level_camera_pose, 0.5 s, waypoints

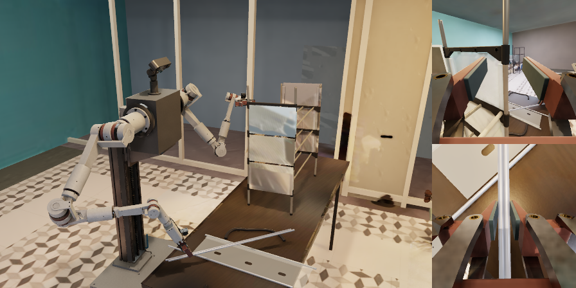R -122 1049 1445, 45 88 15, 32 0 -95, 16. L 171 515 2055, 8 -14 -99, -99 5 -9, 50. Camera 1114, 0 34 94, 100 0 0
R470762611545588515532500405016 L543629764508486401401505491050

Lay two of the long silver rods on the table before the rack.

R463762617530588536578499438000
